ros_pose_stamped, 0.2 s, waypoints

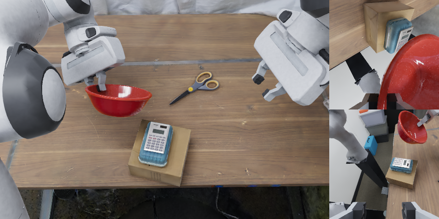R 391 -172 368, -29 54 -79, 95 13 -26, 41. L 486 202 241, -84 -25 -48, -10 -79 60, 8. Camera 25 43 876, 53 -1 -85, -3 -100 0
right_pose: {position: {x: 0.3910, y: -0.1719, z: 0.3681}, orientation: {x: -0.650, y: -0.687, z: -0.099, w: 0.309}}
right_gripper: {position: 0.0414}
left_pose: {position: {x: 0.4858, y: 0.2018, z: 0.2415}, orientation: {x: 0.838, y: -0.195, z: -0.441, w: 0.254}}
left_gripper: {position: 0.0085}

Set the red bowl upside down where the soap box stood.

right_pose: {position: {x: 0.3918, y: -0.1549, z: 0.3810}, orientation: {x: -0.601, y: -0.700, z: -0.116, w: 0.368}}
right_gripper: {position: 0.0415}
left_pose: {position: {x: 0.4636, y: 0.1635, z: 0.2505}, orientation: {x: 0.809, y: -0.184, z: -0.506, w: 0.235}}
left_gripper: {position: 0.0000}
